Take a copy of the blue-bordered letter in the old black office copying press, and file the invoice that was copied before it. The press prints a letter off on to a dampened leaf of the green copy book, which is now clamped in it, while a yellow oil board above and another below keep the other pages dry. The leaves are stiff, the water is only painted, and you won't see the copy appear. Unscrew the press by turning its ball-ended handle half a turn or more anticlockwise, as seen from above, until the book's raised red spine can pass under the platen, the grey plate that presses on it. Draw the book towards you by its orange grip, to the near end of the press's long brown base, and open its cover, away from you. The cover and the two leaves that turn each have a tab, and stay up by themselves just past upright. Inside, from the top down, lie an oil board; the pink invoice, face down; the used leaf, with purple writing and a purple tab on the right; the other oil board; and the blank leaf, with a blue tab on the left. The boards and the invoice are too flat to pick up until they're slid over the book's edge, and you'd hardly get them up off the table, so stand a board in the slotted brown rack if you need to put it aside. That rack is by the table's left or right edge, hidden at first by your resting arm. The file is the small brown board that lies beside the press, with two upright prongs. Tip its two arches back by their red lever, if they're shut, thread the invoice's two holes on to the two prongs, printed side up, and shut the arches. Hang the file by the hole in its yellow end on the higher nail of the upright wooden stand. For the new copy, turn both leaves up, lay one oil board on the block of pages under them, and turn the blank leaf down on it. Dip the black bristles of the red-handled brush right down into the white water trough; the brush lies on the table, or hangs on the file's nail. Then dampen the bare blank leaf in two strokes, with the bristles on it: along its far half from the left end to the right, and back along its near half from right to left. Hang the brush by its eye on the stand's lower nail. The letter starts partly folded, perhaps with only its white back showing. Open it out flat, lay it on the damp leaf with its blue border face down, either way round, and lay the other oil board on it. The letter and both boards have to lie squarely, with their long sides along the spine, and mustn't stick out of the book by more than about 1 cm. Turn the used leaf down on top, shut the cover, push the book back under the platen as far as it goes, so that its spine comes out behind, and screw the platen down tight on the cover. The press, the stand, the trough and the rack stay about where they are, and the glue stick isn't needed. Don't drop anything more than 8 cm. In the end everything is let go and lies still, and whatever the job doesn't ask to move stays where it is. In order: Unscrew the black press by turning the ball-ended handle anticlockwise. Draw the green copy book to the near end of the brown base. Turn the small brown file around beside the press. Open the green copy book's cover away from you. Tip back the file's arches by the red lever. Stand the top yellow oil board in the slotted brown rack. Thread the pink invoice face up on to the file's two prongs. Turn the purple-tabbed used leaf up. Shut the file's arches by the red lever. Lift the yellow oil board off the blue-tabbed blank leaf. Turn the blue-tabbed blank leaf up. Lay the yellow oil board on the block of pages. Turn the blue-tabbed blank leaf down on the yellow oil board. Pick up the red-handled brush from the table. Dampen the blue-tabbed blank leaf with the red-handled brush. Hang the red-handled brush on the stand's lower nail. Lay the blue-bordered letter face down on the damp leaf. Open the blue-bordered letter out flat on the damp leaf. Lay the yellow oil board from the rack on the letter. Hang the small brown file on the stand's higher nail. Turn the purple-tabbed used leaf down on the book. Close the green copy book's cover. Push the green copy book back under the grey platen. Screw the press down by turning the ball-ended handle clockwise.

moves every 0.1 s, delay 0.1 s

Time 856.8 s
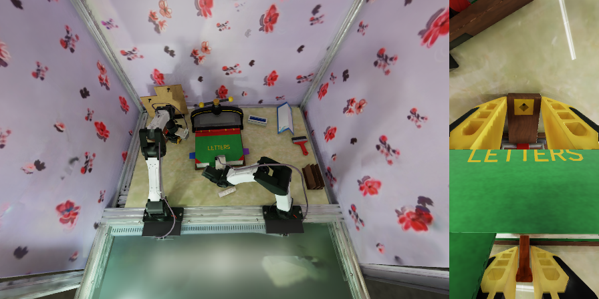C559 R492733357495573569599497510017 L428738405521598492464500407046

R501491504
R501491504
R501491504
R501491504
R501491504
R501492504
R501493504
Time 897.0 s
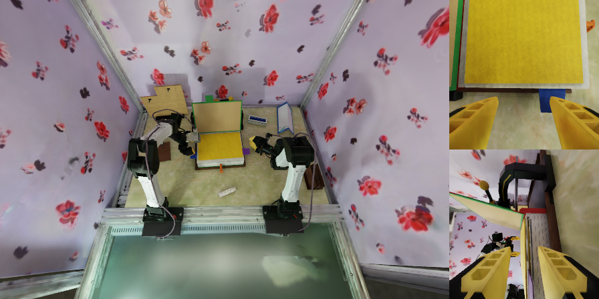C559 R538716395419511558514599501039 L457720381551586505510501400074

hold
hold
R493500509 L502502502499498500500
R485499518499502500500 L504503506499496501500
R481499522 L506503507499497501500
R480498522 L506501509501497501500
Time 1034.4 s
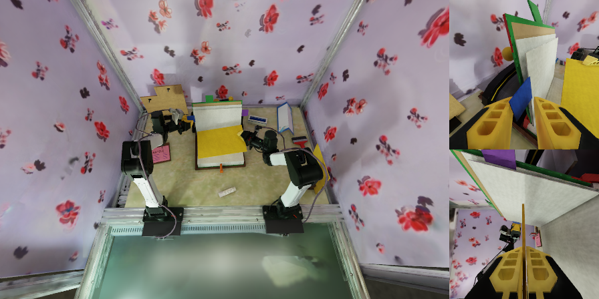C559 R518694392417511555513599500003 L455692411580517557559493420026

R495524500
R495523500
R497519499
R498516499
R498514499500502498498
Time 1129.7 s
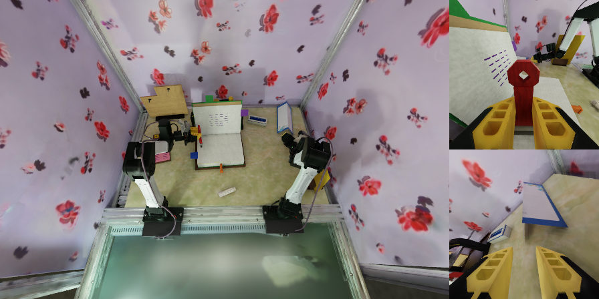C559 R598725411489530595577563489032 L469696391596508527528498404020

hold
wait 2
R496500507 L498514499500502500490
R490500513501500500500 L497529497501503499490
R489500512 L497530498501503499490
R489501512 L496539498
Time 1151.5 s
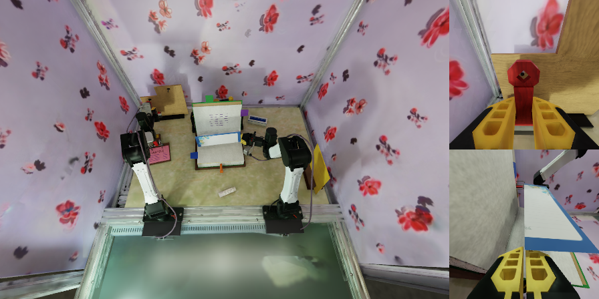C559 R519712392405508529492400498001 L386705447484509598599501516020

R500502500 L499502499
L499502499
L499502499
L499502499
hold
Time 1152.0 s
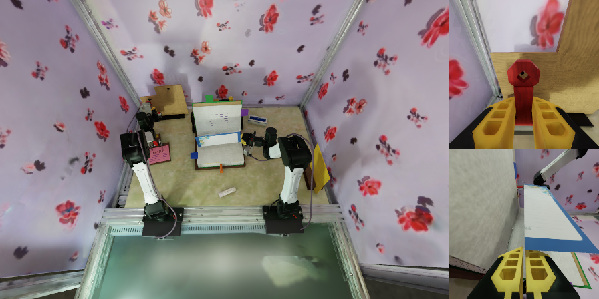C559 R519712392405508529491400499001 L386705446484510598599501516020

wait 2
L499502499500500498490
L499503499500500496490
L500503500500500496490
L501503500
L500503502
L499504505
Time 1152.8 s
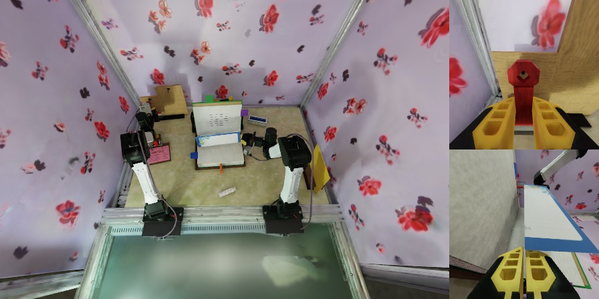C559 R519712392405508529491400499001 L386705446484510598599499516020

L498504507
L498502509
L498500508
L498499509
L499499506
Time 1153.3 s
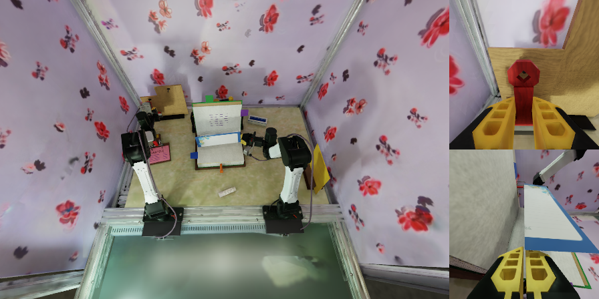C559 R519712392405508529491400499001 L386707449484511598599498516020

L500499504
hold
hold
hold
L499499501
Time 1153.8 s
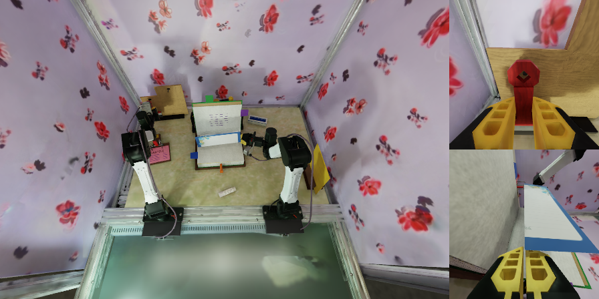C559 R519712392405508529491400499001 L385707450484511598599498516020

L499499501
hold
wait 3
R500505500 L500500505
R500510500 L499501509
R500513500 L499502512
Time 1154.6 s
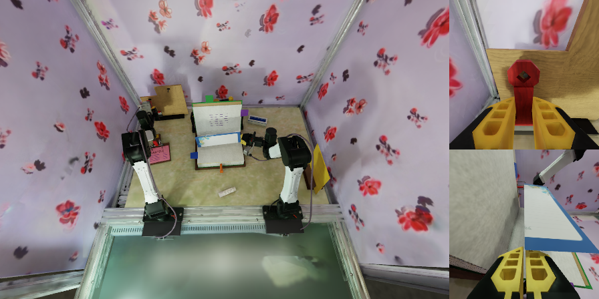C559 R519713392405508529491400500001 L385707451484510598599498516020

R500512500 L498503512
R500503500504500500500 L499503508499500500527
R500497501505500500500 L500503505499500500527
R500493501506500500500 L500503501499499500521
R500493501505500501500 L501507500
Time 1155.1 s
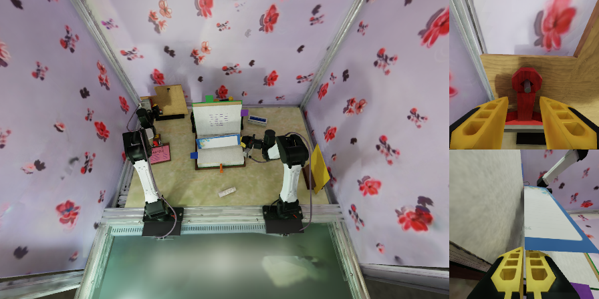C559 R519719392405510528490401504001 L384706455485508598599498516044

R500493501505500501500 L503506484
R500493501505500501500 L505502470
R500494501504500501500 L507498457
R500494501504500501500 L507477453
R500494500504500501500 L518461466501506505500
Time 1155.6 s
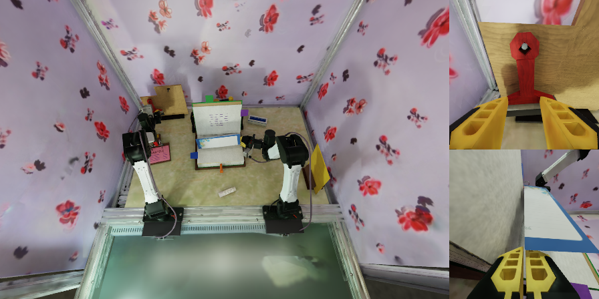C559 R519718392405510528490400502001 L387713447485516597599497516045

R500494500504500501500 L528454478499513508500
R500494500504500501500 L537458485495518510495
R500494500504500501500 L544474482488522511495
R500495500503500501500 L548489478483523511494
R500496500 L552499476481525512500
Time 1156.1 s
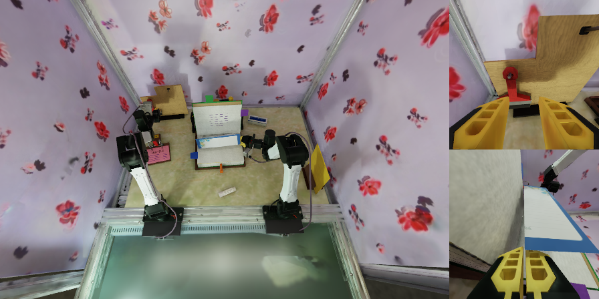C559 R519718392405509528491400501001 L394699440496517598600505504040

R500497500 L554499473481525512495
R500497500 L553496471482526512500
R500497500 L552489468484526511495
R500497500 L551484467486526511500
L539486472490520508500
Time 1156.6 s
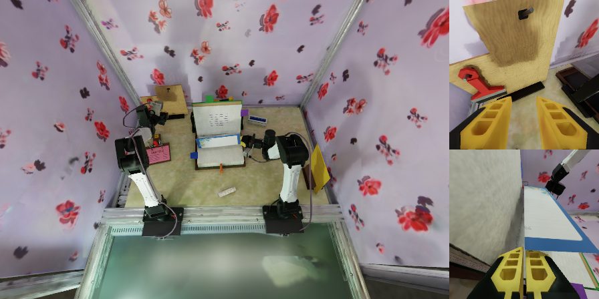C559 R519717392405509528491400499001 L411699434518538591596514475033

L539488470490520508500
L541490467488521508500
L536489469490519506500
L540483466491520506494
L542482463491521506494
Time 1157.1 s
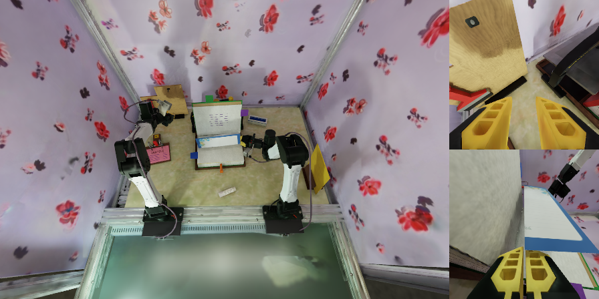C559 R519717392404508528491400499001 L423697427532551580587518454031

L537483465492519505500
L540483462491521505500
L541484458490522505500
L537485460491520505500
L540484457491521505494
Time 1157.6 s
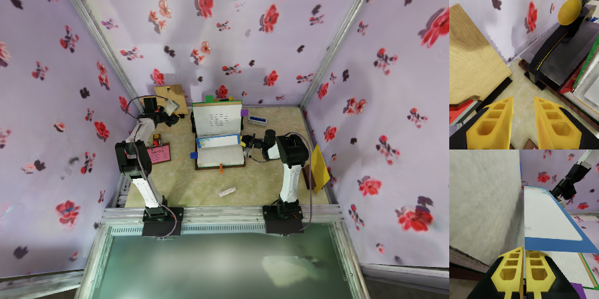C559 R519717392404508528491400499001 L435693420543561567575518436027

L541484454490522505494
L535484457491519504500
L537485454490521504500
L537488451488522504500
L532490455489519503500
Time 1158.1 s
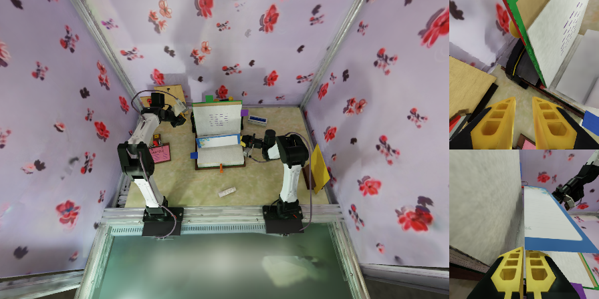C559 R519717392404508528491400499001 L447689412550569552558518421022

L534495454488521504500
L535503451485523505500
L528505458486519504500
L528514461485519504500
L524521462483518504500
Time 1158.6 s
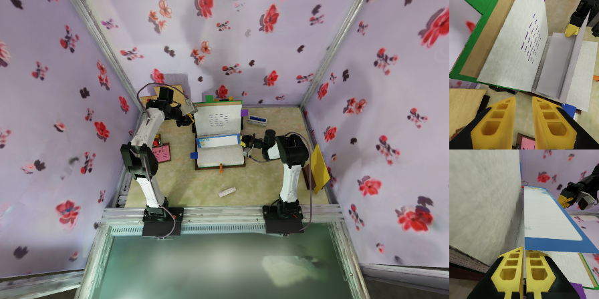C559 R519717392404508528491400499001 L459683403555575538539517409022

L524520464484518505500
L517515467486514503500
L513514469487512503500
L510514473488510503500
L511516475488510503500
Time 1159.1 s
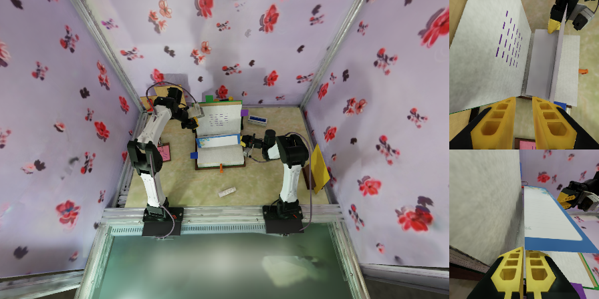C559 R519717392404508528491400499001 L466686398556580524524512404022

L511517475488510503500
L509516475489509503500
L507514477489509503500
L507512477490508503500
L507513477490508503500
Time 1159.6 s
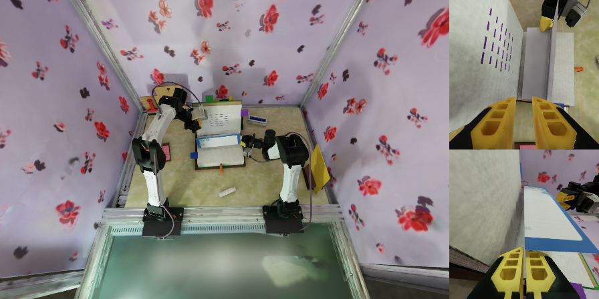C559 R519717392404508528491400499001 L470689397555582516516509402022

L504512476490507502500
L502510478490506502500
L500508480491504502500
L500508481491504502500
L500508480491503502500
